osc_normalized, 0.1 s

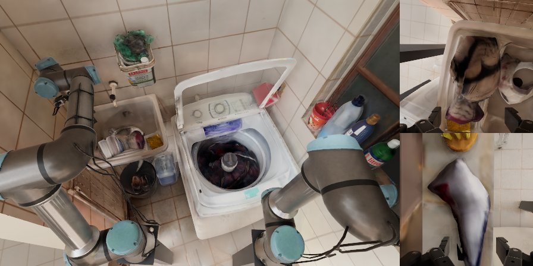R 154 -772 778, 4 -11 -99, -34 93 -12, 67. L 526 571 914, -13 -29 -95, 84 48 -26, 87. Camera -105 14 1737, 56 2 -83, 4 -100 0

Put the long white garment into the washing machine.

[-0.001, -0.001, -0.002, 0.000, 0.000, 0.000, -0.54, 0.005, 0.004, -0.003, 0.000, 0.003, -0.007, -0.99]
